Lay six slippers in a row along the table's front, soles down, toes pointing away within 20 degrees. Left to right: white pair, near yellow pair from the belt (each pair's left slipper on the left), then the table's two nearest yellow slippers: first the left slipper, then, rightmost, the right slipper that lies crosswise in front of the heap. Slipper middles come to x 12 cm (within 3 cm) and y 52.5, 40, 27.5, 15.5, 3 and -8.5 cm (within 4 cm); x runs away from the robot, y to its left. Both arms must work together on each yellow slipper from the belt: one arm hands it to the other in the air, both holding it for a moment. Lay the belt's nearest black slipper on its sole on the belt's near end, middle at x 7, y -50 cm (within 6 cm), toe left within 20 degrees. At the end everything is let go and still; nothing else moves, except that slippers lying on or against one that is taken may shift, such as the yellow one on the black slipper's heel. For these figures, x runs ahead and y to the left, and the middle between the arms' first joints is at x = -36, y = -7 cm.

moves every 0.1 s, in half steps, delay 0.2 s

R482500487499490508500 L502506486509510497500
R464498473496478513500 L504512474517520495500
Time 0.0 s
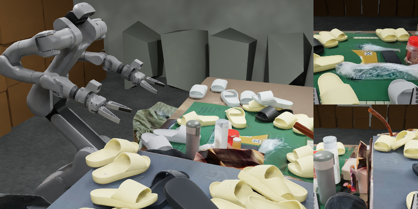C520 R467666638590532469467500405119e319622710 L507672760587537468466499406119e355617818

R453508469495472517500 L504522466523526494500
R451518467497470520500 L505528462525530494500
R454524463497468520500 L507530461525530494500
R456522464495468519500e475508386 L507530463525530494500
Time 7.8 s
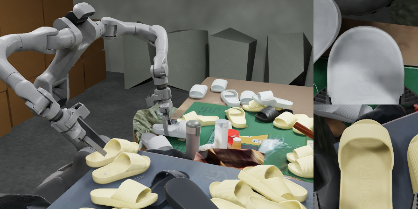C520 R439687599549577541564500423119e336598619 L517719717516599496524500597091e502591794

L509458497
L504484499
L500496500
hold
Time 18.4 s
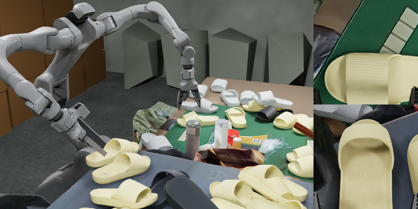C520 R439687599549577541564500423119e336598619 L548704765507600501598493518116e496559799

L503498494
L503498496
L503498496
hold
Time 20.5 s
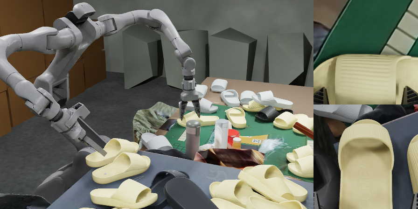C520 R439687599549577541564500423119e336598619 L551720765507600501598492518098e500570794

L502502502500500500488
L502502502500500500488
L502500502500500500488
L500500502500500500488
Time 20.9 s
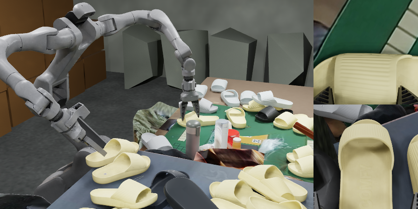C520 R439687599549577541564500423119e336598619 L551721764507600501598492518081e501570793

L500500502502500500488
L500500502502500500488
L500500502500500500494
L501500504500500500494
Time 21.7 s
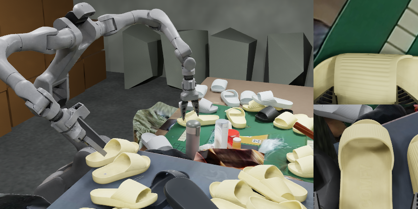C520 R439687599549577541564500423119e336598619 L550718763507600500598493518075e500568794

L505424507
L505432507
L503462507
L503486507
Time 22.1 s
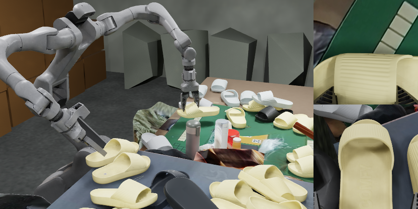C520 R439687599549577541564500423119e336598619 L550704763507600500598493518075e497560797

L499498508
L499500508
L499500508
L499500508
L501500506
L499500504
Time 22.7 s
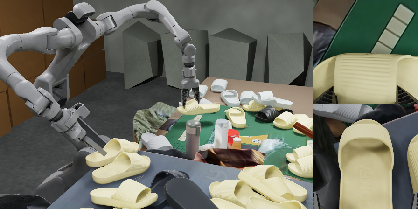C520 R439687599549577541564500423119e336598619 L551701764508600500598492518075e496558798

hold
hold
R512520510 L497494493500486498500
R525540519 L493486483500474498500
R528540523 L486492475498466498500
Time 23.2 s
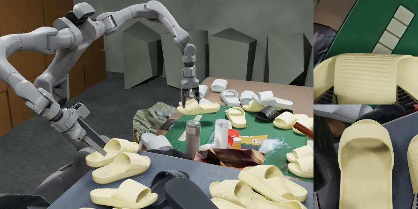C520 R439688599549577541564500423119e336598619 L551700764508600501598492519075e496558798

R526534523 L488502476499462496500
R521526520 L485508479498460498500
R517520517 L485510479498460498500
R512514512 L490510478498462498500
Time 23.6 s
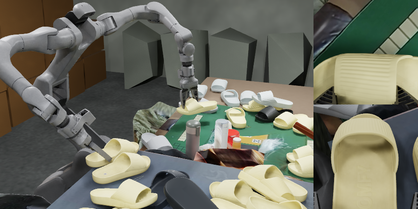C520 R443695602549577541564500423119e339599617 L549698758510599501591490540075e496559798

R510512510 L490508474498462498500e506504475
R509510508 L496506467496462497500e506500475
R507508505 L502502464497462495500
R504504503500500498494 L502502464497460495500
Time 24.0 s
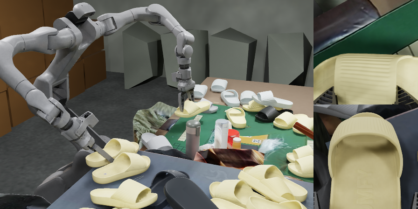C520 R446699605549577541564500423119e340600617 L544700753510599503574491567074e498562795

R502502502500500498494e497514504 L498506467496460497500
R502500500500500500488e497514504 L500506467496460497500
R507492495500500500488 L498506467496460499500
R503496496500500500488 L496506465496460499500
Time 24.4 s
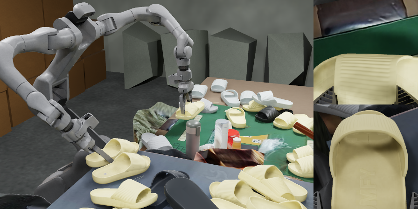C520 R446701606549577542565501424113e340601617 L543700747510599503555491583074e499562792

R500498498500500500488 L496506467498460500500
R500500498500500500488 L494504466498460500500
R500500498500500500488 L496504465498460500500e505518495
R500498500500500500488 L496502463496460499500e505518495
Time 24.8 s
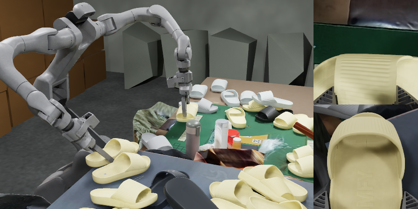C520 R447700606549577542565500424092e341602617 L542701739509599504526493596074e500563789

R502498500500500500494 L491508468498460502500
R502476500500500500494e488510508 L494504466498460502500
R500452500500500500494e482506511 L494502462498460502500
R505432497498502498504 L496502467498462502500
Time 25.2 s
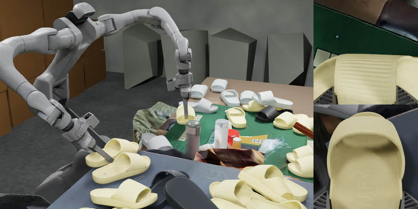C520 R447700606549577542565500424090e341602617 L541702733508600505501495600074e500565787

R503426496 L498502467498462502500
R496452497 L500500478500474502500
R494460497 L498500475500474502500e499496469
R496450499 L497500469497464504500e500496464
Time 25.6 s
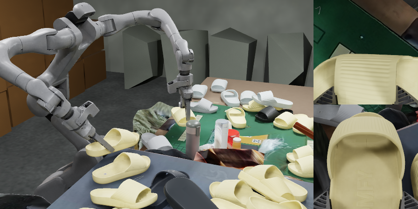C520 R447687606549577541565500424090e337602619 L540702725505600504473497596074e501567782

R498466500 L503498462498460502500
R498490502 L505496462500460502500
L499500461501460504500
Re503484496 L498502465501458504500
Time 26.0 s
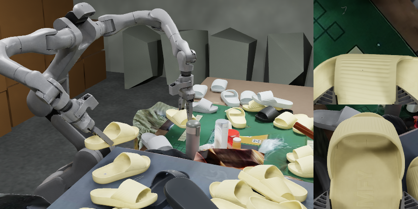C520 R447680605549577541565499424090e336600619 L540701719502600504450498587074e501567776

Re503482496 L496502463501458504500
R498504502 L496502463501460504500
L496506463501460504500
R504496499 L496510463501460504500
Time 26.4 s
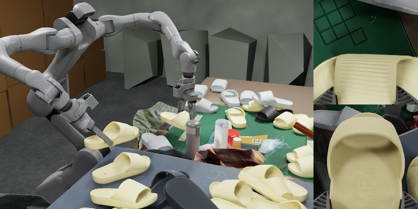C520 R446680606549577541564500423090e336599619 L540701711498600503428496569074e501570768

R504496501 L496532475501470504500e493526450
R504496501 L495554485501482504500e493534456
L499538492502492502500
Re503486496 L495534495
